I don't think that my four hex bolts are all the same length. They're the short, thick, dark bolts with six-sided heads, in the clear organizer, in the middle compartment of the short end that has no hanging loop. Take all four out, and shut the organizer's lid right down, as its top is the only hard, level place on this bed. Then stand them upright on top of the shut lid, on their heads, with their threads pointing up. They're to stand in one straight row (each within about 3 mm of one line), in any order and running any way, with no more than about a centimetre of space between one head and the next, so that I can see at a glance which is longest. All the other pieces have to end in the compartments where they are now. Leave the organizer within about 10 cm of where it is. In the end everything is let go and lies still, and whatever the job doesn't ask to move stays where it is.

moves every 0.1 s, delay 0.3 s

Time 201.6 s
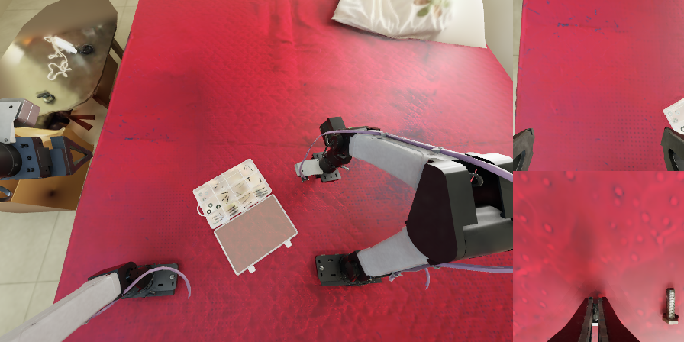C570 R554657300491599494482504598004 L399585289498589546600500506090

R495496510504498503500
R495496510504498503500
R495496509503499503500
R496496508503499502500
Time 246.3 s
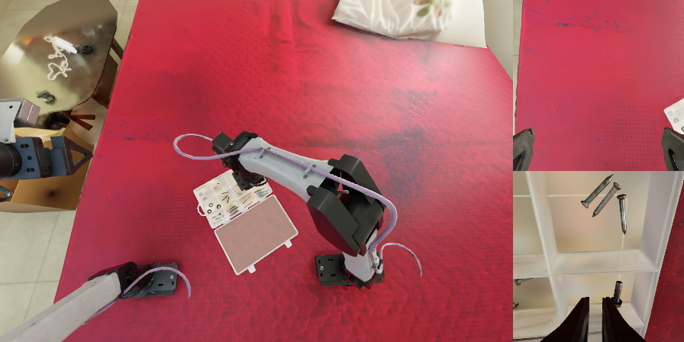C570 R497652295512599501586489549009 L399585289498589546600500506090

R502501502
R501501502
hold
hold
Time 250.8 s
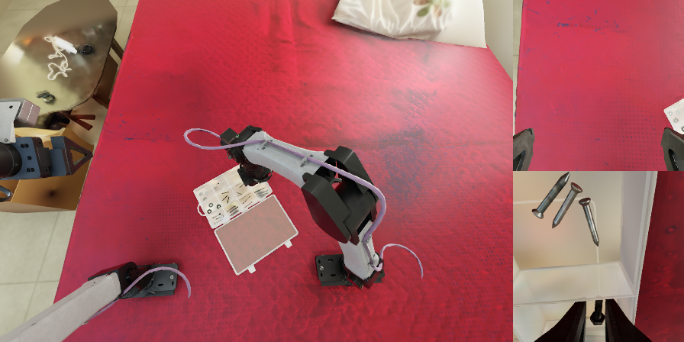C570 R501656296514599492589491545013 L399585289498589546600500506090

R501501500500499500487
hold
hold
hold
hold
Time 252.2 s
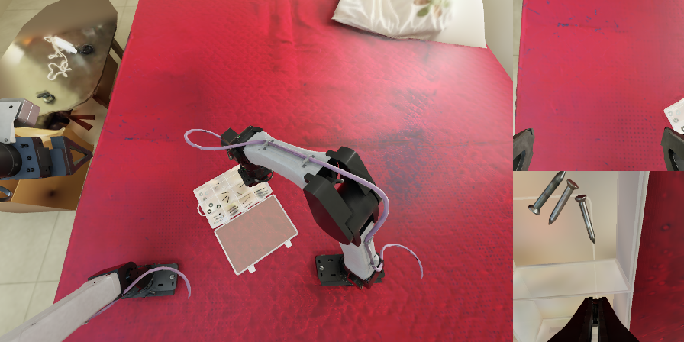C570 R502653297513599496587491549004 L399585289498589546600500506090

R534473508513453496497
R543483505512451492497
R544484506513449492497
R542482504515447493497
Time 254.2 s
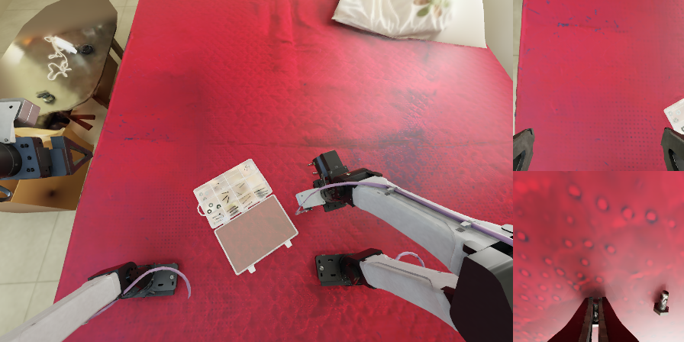C570 R558657282514599510471494596004 L399585289498589546600500506090

R491495507503499505510
R491495506502499505507
R492496503501499505500
R493496504501499505500
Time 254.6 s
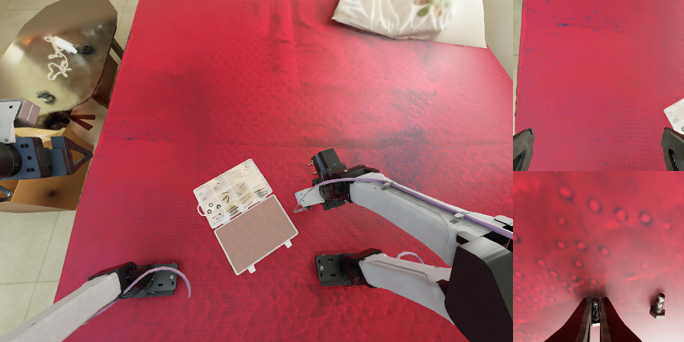C570 R557657283514598511471494596014 L399585289498589546600500506090

R493496503501499504500
R495496503502499503500
R497496503
R499496503
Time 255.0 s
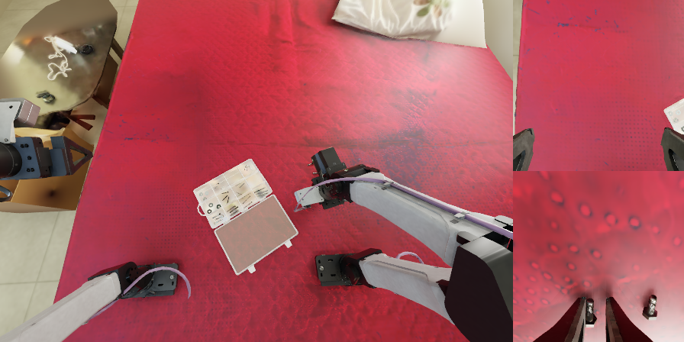C570 R556657283511599510471493595014 L399585289498589546600500506090

R501496503
R502497503
R501498502
hold
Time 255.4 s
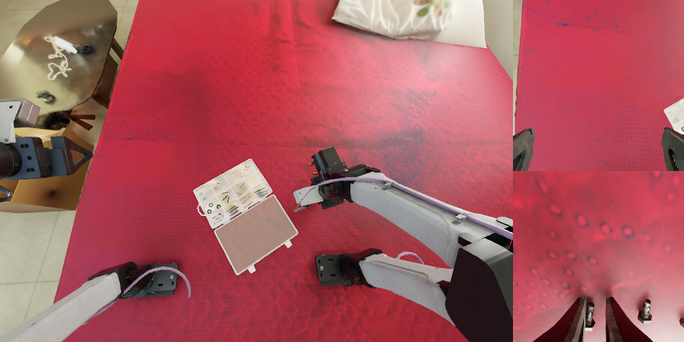C570 R555656284509599511471492595014 L399585289498589546600500506090

R502499501
R502499501
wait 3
R500494501503500501500 L496501501501494504460
R500488501506500502500 L492501502501488509460
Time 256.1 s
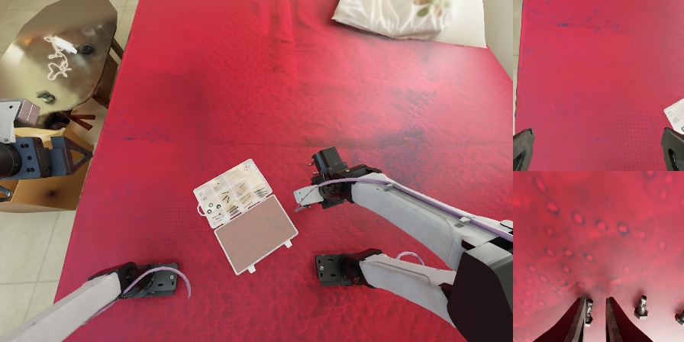C570 R555656284509599512470491595014 L399585289498589546600500506090

R501479489508499505500 L508508500501489512462
R503475473507498506500 L525513497502492513482
R504473459496497505500 L550521493501500512491
R504473454486496504500 L564525492501506512500
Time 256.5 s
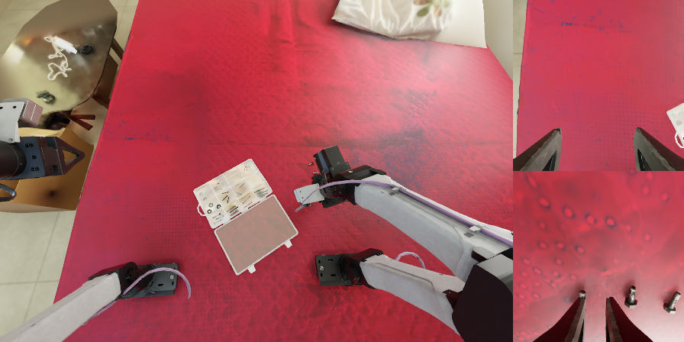C570 R555649285506597523471480593014 L402587290490589545599506509038

R497474478475498502500 L572529490501510512500
R491470505471499501500 L573532487501511513500
R485474531476500501500 L570533481501511514500
R483483540481501501500 L569536477501511514500
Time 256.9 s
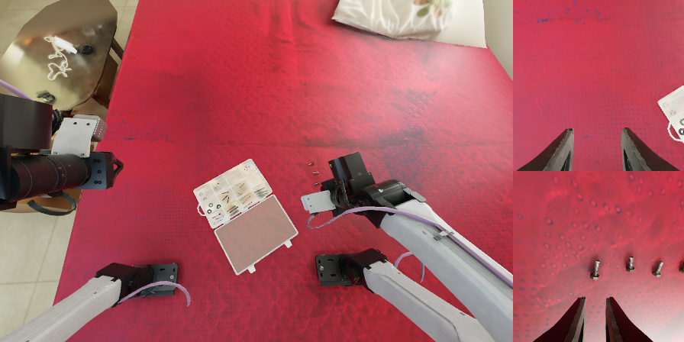C570 R556639278502598520469482593014 L425595285489589544598516492034

R488492528487500501500 L564537469502511516500
R491497521491500501500 L560536463503511516500
R496503504492500501500 L553534455504511517500
R499506495492500501500 L546533449504511518500
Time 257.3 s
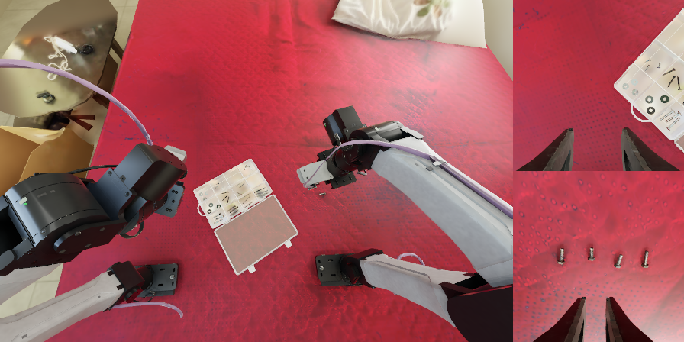C570 R550629297501600507470494595014 L452607275488589544590529467034

R500507491493500501500 L538529443506512519500
R500508492493500501500 L534524440507513519500
R499508493494500501500 L534519439509514517500
R499508493494500501500 L534517439510516517500
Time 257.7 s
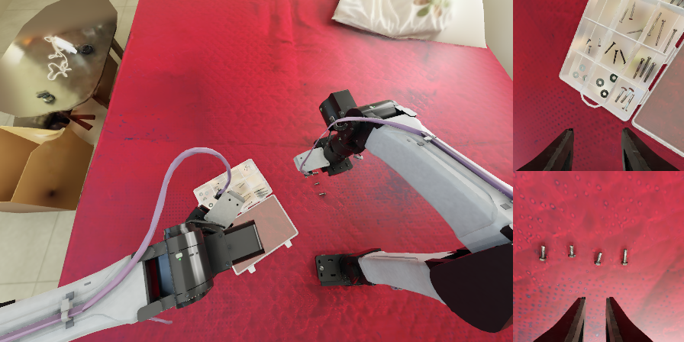C570 R549628299501600505470496595014 L473621256482587547574543448034

R499506495495500501500 L536520443510515512500
R500504496497500500500 L539522448510515508500
R500502498 L531523464508511504500
L523525477507508502500
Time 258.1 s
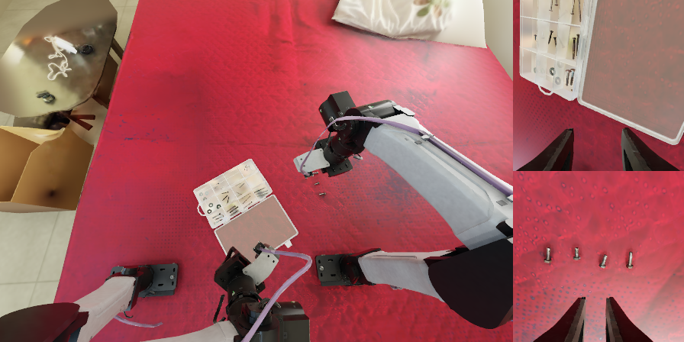C570 R549629298500600501470499595014 L488630232482582555554554436034

L507524494507504503500
L499524504507502504500
L491519509508501506500
L484515512508500509500
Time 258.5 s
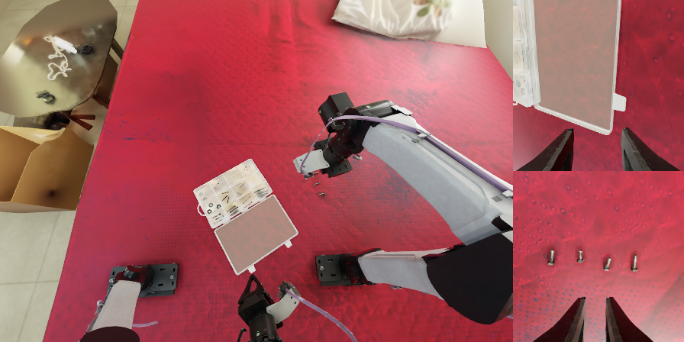C570 R549630298500600500470500595014 L497640219487580558545557431033

L485509512507500508500
L488504511507500506500
L491501509506500505500
L492500508506501505500
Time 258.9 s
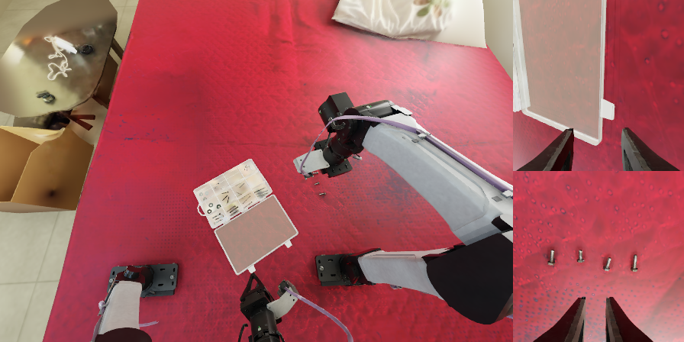C570 R549630298500600500470500595014 L496645220485579560543560432033

L492499508506501505500
L492499508506500505500
L491500508505500505500
L492499506504500504500
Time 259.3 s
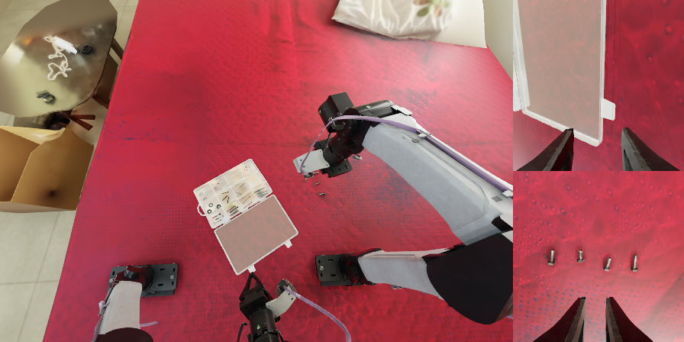C570 R549630298500600500470500595014 L496645220485578560543560433033

L494498504503500503500
L497498502
L498499501
hold
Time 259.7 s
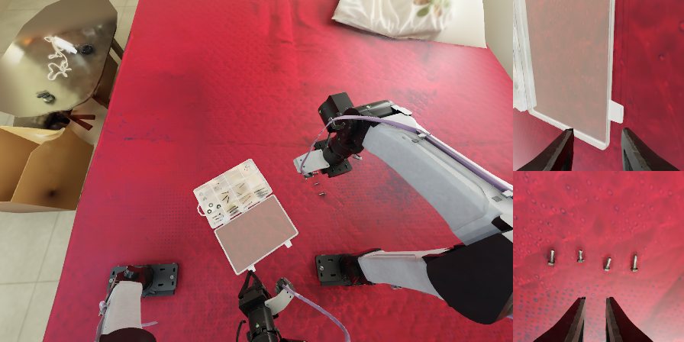C570 R549630298500600500470500595014 L494645222483575564541565435033

hold
hold
L500505500499500502500
L499509500499499503500
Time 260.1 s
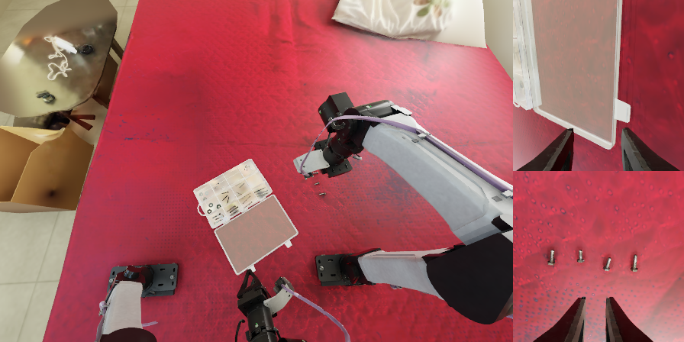C570 R549630298500600500470500595014 L494645222482574565540565436033

L500515501500499505500
L501519502500498506500
L502517502500498505500
L503513502499498503500
L501506503499498502500
L501503504
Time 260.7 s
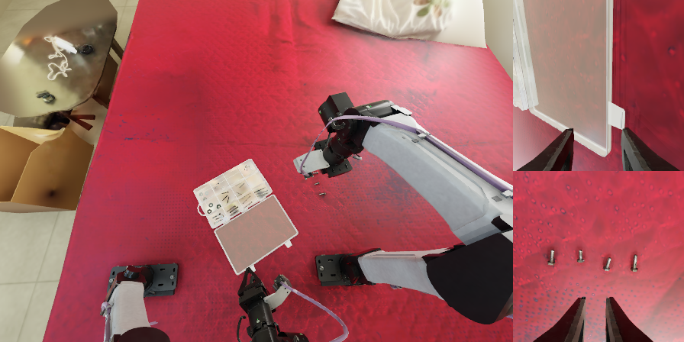C570 R549630298500600500470500595014 L493651223476571566536570438033

L500501504499497500500
L499501505499497500500
L499501504
L500501503
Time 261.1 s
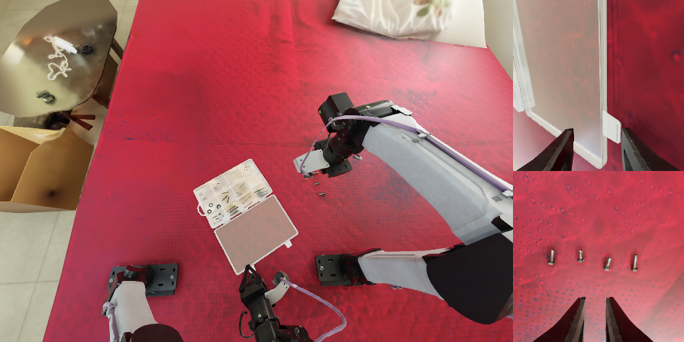C570 R549630298500600500470500595014 L492653224474570566535571439033

hold
hold
hold
L500495502500501500500
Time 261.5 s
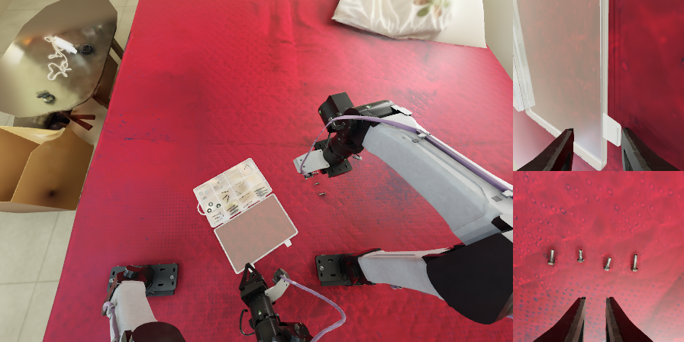C570 R549630298500600500470500595014 L492653225473570566536571439033

L500490504501503500500
L500482505502505499500
L500474506503507498500
L502465506504508496500
L504459507504510494500
L504455509505512494500
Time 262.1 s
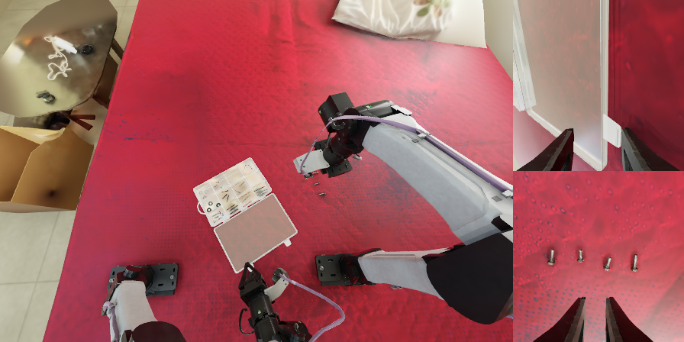C570 R549630298500600500470500595014 L491652226473569567534572440033

L502454511505513494500
L500458508500514495500
L498462504496515496500
L495463506488514494500
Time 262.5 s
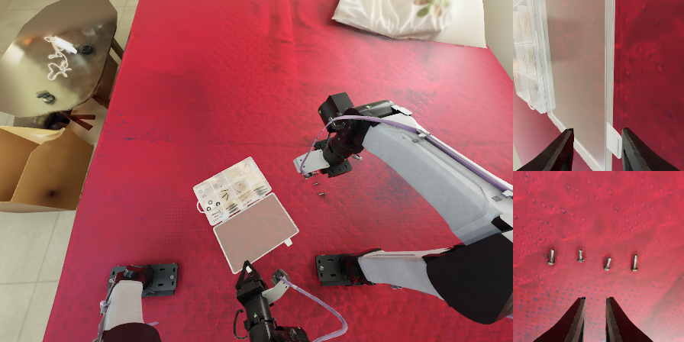C570 R549630298500600500470500595014 L492642229482568571534572439033

L494462508483513492500
L493461515478511489500
L494462517475511487500
L492467520474510486500
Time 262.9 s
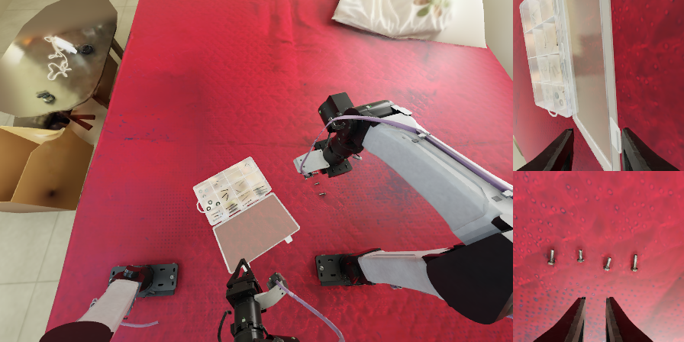C570 R549630298500600500470500595014 L488631232493573567529566431033

L492470521475511484500
L490474525479507483500
L490476528482505482500
L491481528488501484500
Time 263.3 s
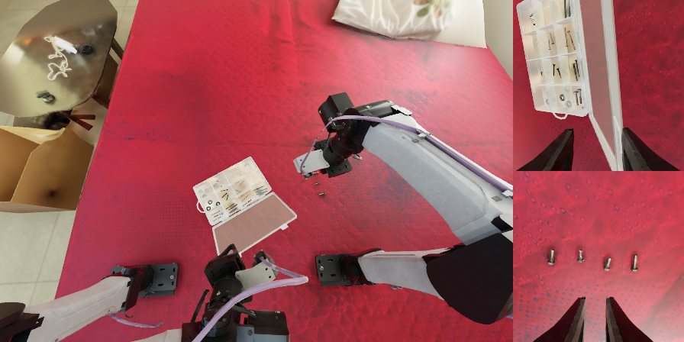C570 R549630298500600500470500595014 L482618243503587549536545418033

L492485527492499486500
L496490518496500490500
L500493513498500492500
L505495505499502493500
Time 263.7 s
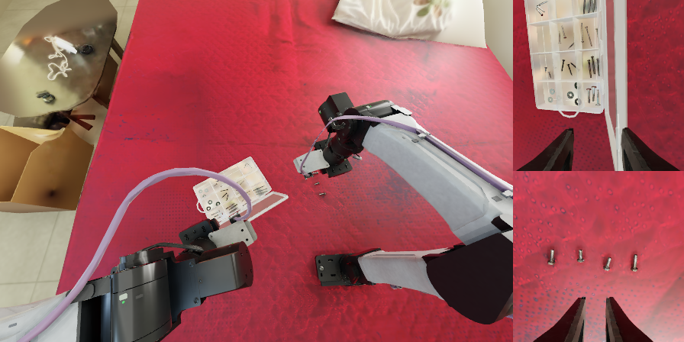C570 R549630298500600500470500595014 L474612255511592538547529416033

L508496501499503493500
L509497499499504494500
L509497498500504494500
L509496499500504494500
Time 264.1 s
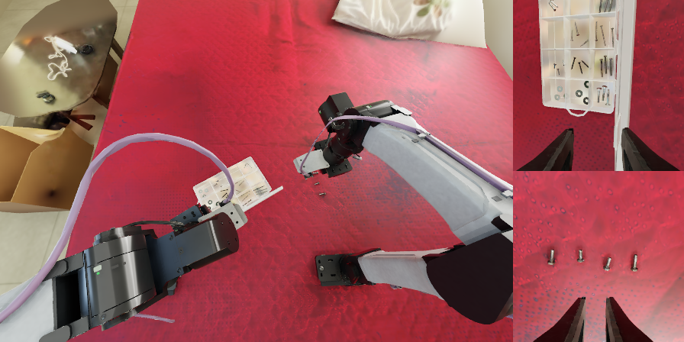C570 R549630298500600500470500595014 L472611258512592537551526418033

L509497499500504494500
L509496499500503495500
L508496500501502495500
L506496501501501496500
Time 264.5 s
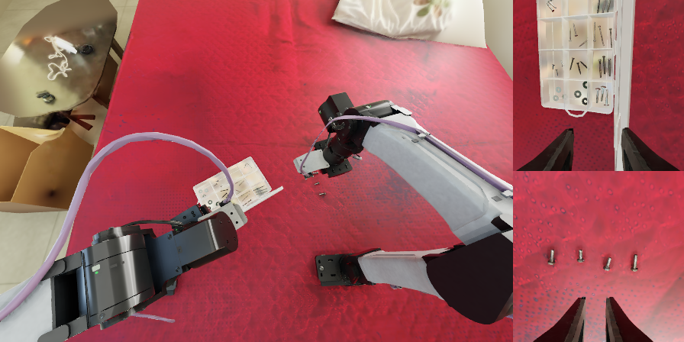C570 R549630298500600500470500595014 L472611258513593535549525417033

L504496501501500497500
L502496500
L501497500
L501498500
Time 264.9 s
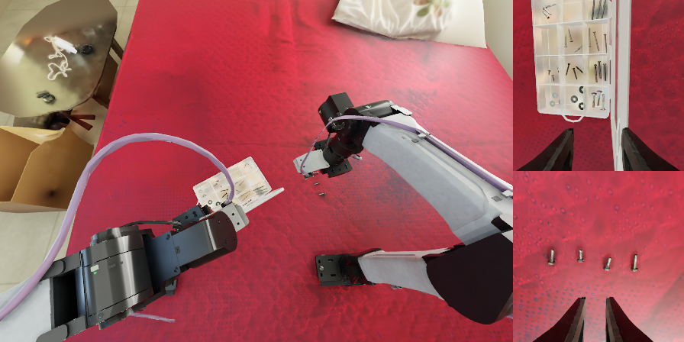C570 R549630298500600500470500595014 L474611258517592535549523416033

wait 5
L500498501
hold
hold
hold
L507500490492511496500
L514502479483522491500
L508501485478521487500
L500500495476515485500
L494501503476510485500
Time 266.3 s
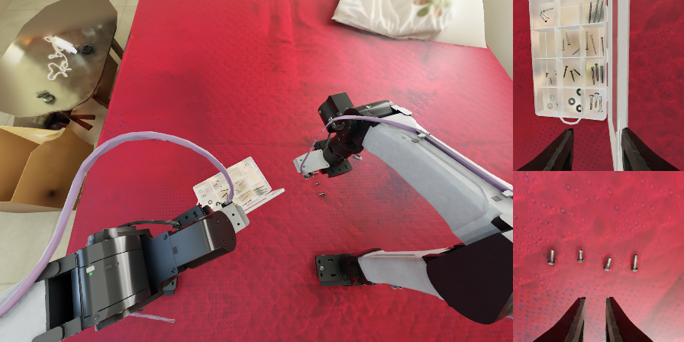C570 R549630298500600500470500595014 L475611257522593529545517412033

L493501503475509485500
L494502501475510485500
L494502501474510485500
L494503505476511484500
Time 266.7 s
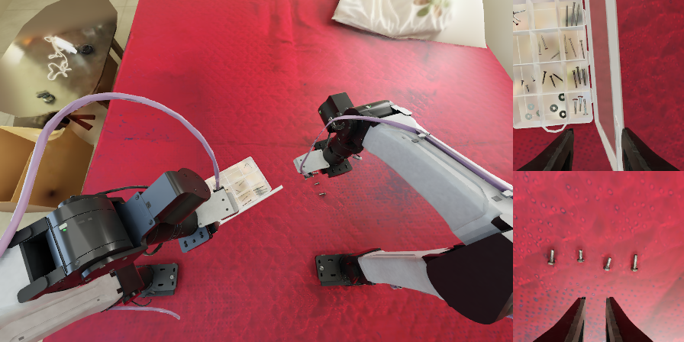C570 R549630298500600500470500595014 L471610261536593509543492410033

L493503508477511483500
L491508514477509483500
L489512518477507482500
L485521523477504484500
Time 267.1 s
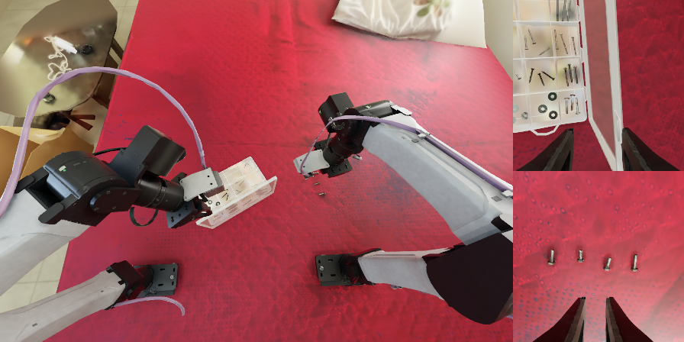C570 R549630298500600500470500595014 L466612269548587487540465415033

L483527527478503485500
L484534528481502488500
L486541527483502491500
L488543520485501493500
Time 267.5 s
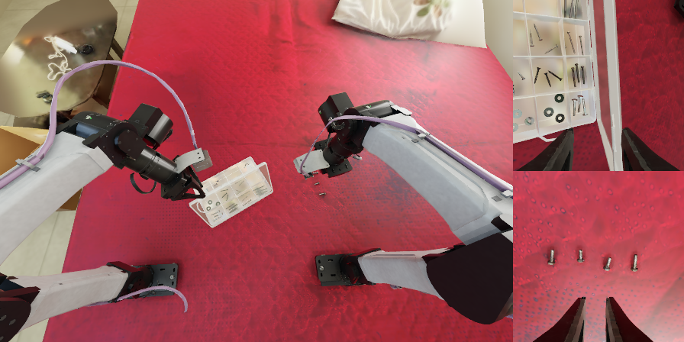C570 R549630298500600500470500595014 L460618281556578473537447424033

L489540518488501495500
L493533511490501496500
L495529508492502497500
L497526503493503498500
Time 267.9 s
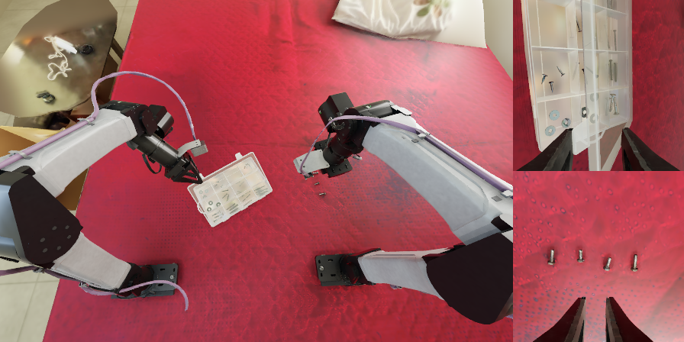C570 R549630298500600500470500595014 L454634292558573463537436432033

L498526501494503498500
L498524498494503499500
L499523496493502499500
L499518494493502499500
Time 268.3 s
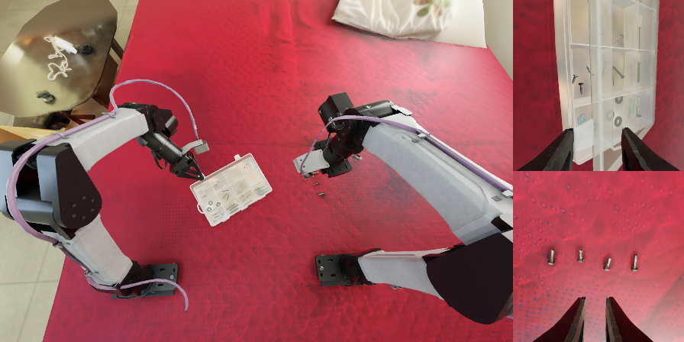C570 R549630298500600500470500595014 L452642296557571460536434434033

L500515493493502498500
L497508493492502498500
L494504493491503498500
L493503498493502498500
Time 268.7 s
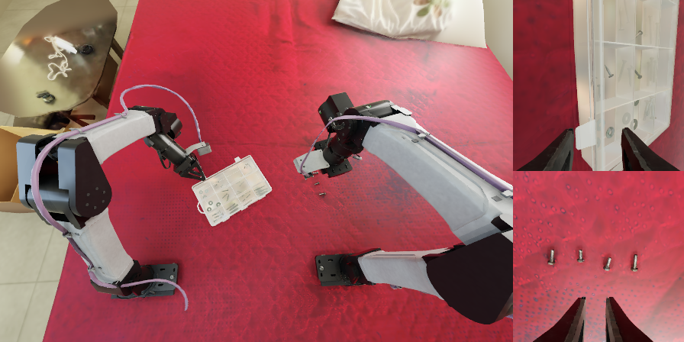C570 R549630298500600500470500595014 L452648297556571458537433435033

L493504500493500498500
L495504496493500498500
L497504491492500498500
L499503486491501498500
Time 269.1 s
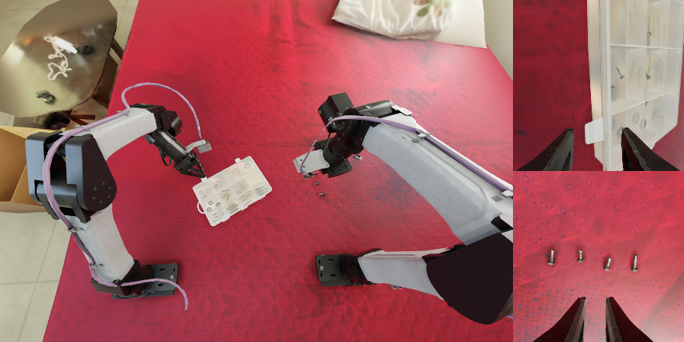C570 R549630298500600500470500595014 L451648301556572459536434434033

L500503485491501498500
L500503486491501498500
L500503486491501498500
L500503488492501498500
L500500492495500498500
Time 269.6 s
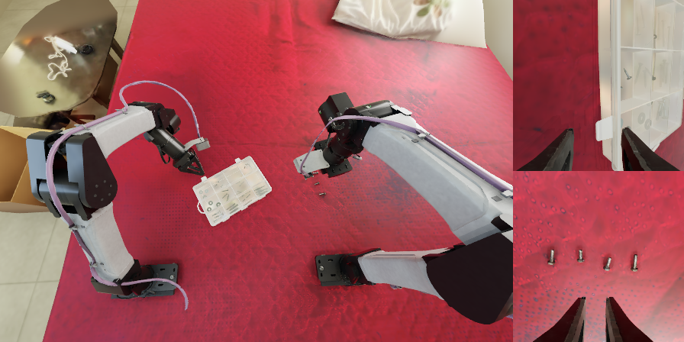C570 R549630298500600500470500595014 L450649302556572459536434434033

L501498496498500498500
L501497499
L502498499
L502499500
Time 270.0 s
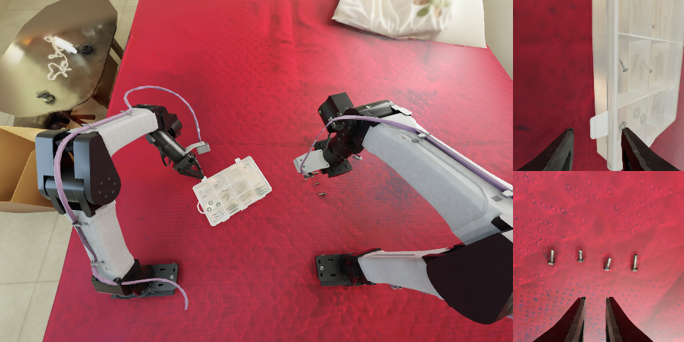C570 R549630298500600500470500595014 L449650299555569453535430438033

hold
hold
hold
hold
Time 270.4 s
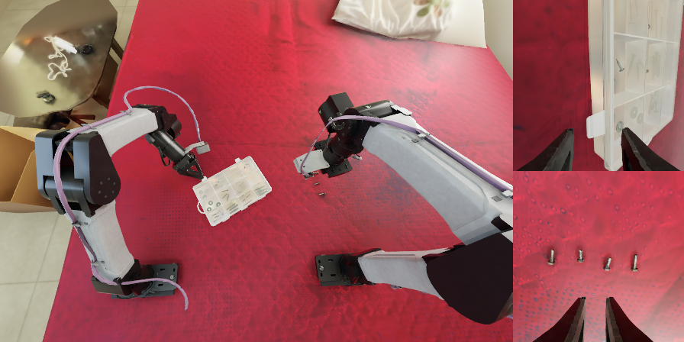C570 R549630298500600500470500595014 L450649299556568453534429438033

R511498521512506491514 L497495503502499501500
R522496543524511481514 L494489506503499502500
R521496552531513475508 L486475517513498501500
R514495551534512472500 L480461529523497500500
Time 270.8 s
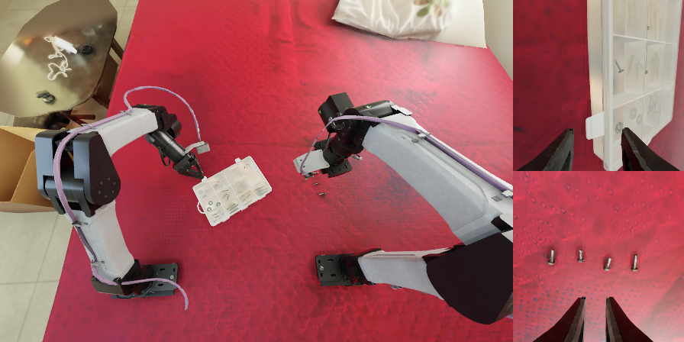C570 R550630298501600501471499596020 L450649299557568453534429438033

R501507535525507475500 L469444522528496500500
R494517522516503479500 L462435512531495500500
R493531511504500483500 L461442499526495501500
R493540505497499486500 L463453494521494502500
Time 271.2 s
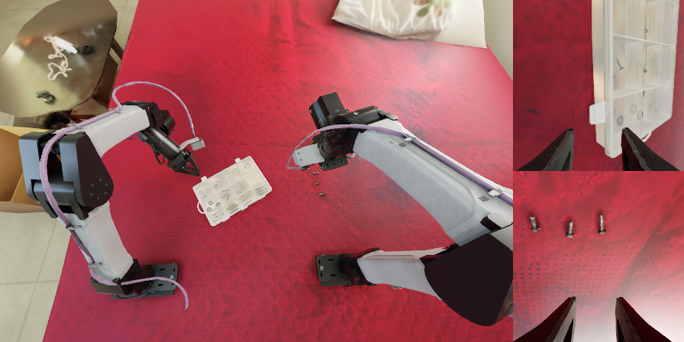C570 R553633310529592526475481595027 L443639304561573468537439430033

R497538505494500490500 L474471496515496503500
R499531505495501492500 L482482497510497503500
R500517507498501495500 L491491500507499503500
R498507509501500497500 L495495502505500503500
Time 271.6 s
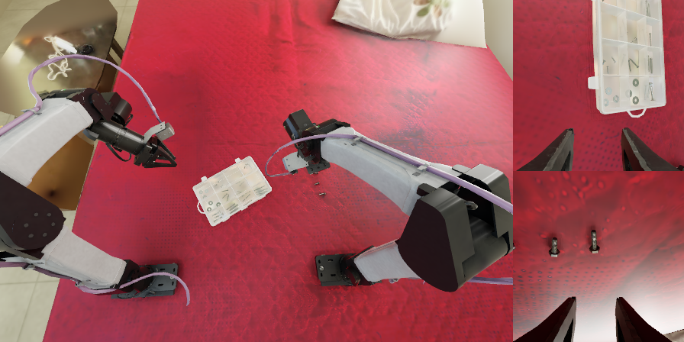C570 R551645310541589521470491595027 L433624302563577487543452423033

R496499511503500499500 L496497502505501503500
R496495510504500499500 L496497503505501503500
R497494510504500499500 L496497503505501503500
R497495508503500499500 L496496503504500503500
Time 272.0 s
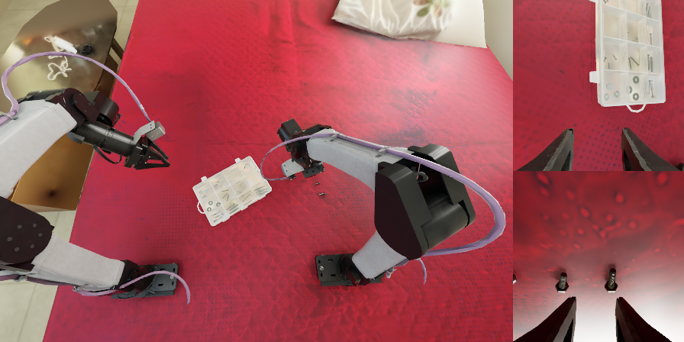C570 R551652309545588516471497596027 L432623302563577489544453423033

R497495508503500499500 L497497503504500503500
R497495508503500499500 L497498502503500503500
R498496506 L498499502
R499498503
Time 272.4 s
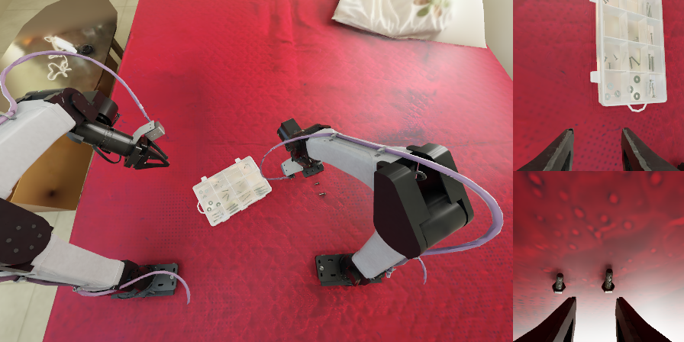C570 R551652310545588517471497596027 L431622302562578491544456422033

hold
hold
hold
hold
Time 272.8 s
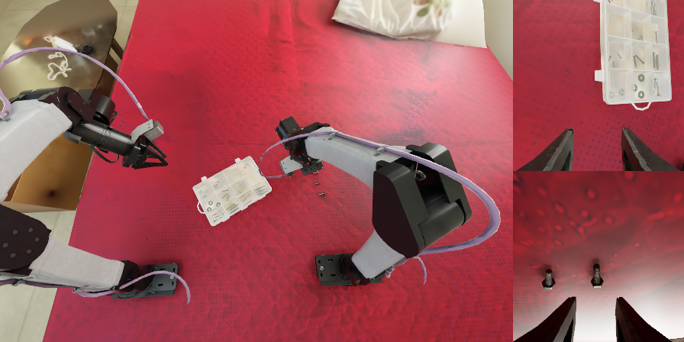C570 R551651312545587519471495596027 L430622302561579492544458421033

hold
R500503501
R499507503498499500500
R500513502497499499500
R500517501496499498500
R501515500496499498500
R500512500497499499500
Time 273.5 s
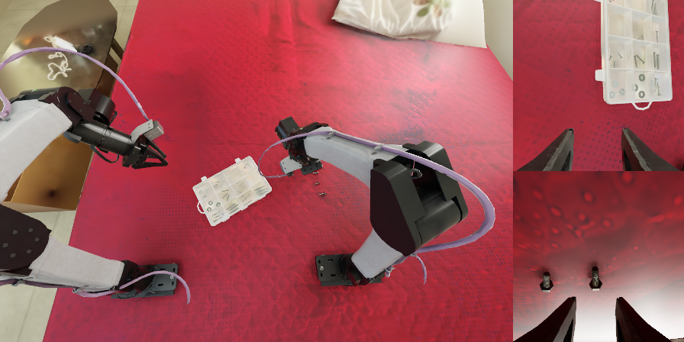C570 R550652313546587518471496596027 L430622302561579492545458421033

R500505501
R499501501
R499501501
hold
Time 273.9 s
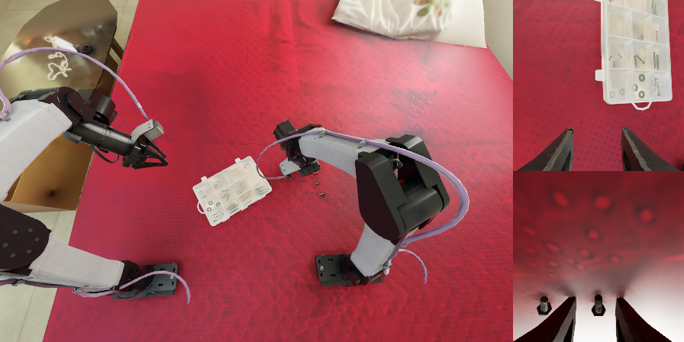C570 R551657312548587514471500596027 L430622302561579492545458421033

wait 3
R500501500499499500473
R500501500499499500473
R500501500499500500490
hold
hold
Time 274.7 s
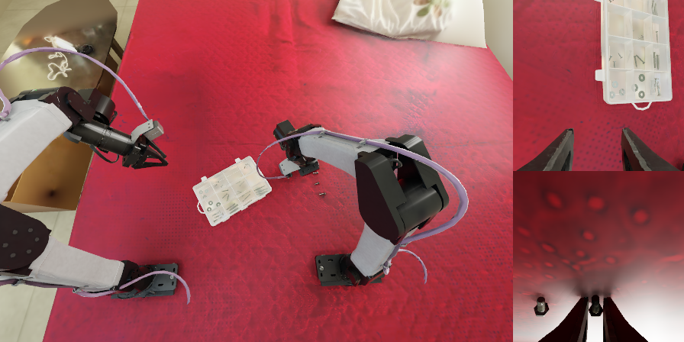C570 R551657312548587515470500595004 L430622302561579492545458421033

R501501498
R501501498
R501501498
R501501498
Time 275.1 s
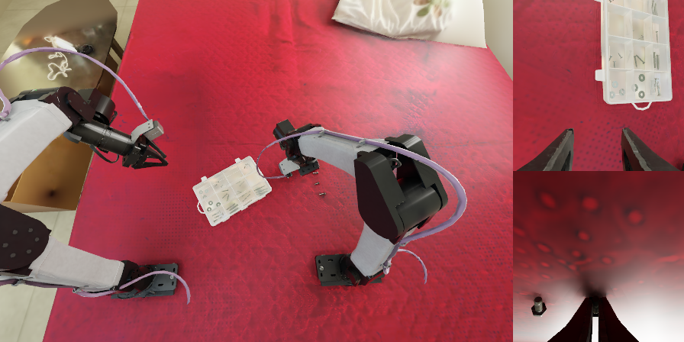C570 R551657313548587515470500595004 L430622303561579492545458421033

R501501498
R500501498
R500501498
R500501498
R500501498
R500501498
R499498492496498503497
R497494486493497505497
R494480478492499512497
R491467471491503519497
R480451475496512529497
R469440483502520535497
R446445494505524540498
R426452504506526544498
